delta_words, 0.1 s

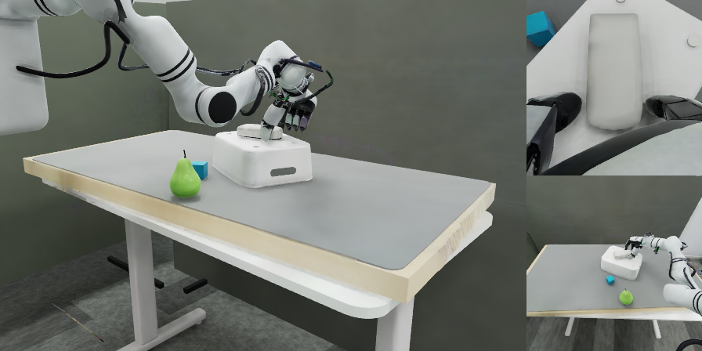R 28 239 1235, -53 79 30, 48 0 87, 63, tips -8 24 156, -8 113 164, -17 65 85, -34 67 76, -52 69 66. Camera 347, 0 28 96, 100 0 0

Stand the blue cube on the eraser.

R right 2 up 2 tipaway 0 open 10t500499500i500501500
